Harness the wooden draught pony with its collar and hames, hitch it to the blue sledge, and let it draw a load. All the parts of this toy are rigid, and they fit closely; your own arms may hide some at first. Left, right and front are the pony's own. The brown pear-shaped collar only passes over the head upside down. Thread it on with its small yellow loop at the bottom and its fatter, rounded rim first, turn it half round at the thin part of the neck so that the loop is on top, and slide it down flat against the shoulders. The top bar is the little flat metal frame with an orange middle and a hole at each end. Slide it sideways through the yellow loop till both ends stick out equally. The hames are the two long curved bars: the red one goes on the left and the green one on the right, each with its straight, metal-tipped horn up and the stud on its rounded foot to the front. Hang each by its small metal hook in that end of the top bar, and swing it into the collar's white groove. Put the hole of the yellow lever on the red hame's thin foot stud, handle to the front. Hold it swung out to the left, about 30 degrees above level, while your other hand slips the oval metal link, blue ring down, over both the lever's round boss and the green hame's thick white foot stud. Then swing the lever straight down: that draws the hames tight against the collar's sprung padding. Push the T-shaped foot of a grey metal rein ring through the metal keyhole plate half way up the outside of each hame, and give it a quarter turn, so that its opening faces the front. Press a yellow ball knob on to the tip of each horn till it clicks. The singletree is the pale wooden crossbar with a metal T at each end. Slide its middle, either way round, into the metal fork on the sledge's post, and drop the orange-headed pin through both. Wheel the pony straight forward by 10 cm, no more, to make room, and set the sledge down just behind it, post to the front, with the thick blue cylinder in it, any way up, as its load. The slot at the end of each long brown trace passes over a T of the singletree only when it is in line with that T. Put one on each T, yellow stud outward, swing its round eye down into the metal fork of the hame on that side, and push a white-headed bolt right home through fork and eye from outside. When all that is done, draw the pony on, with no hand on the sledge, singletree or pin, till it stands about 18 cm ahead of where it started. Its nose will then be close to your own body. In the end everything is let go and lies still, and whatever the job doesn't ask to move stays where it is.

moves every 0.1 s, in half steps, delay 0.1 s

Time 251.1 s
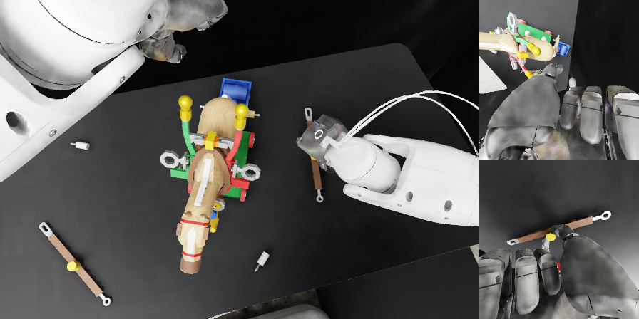C571 R543668318524596515553500415017e610584254 L483583322480590540563481575032e428531225

R501462502
R501492502
hold
hold
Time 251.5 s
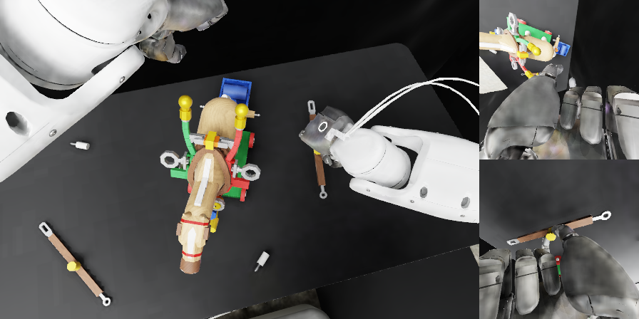C571 R543661318524596515553500415017e613581254 L483583322480590540563481575032e428531225

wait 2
R487490503491512518490
R472480505481526536490
R471476509480530540490
R471476509481530541490
R473476508480530540490
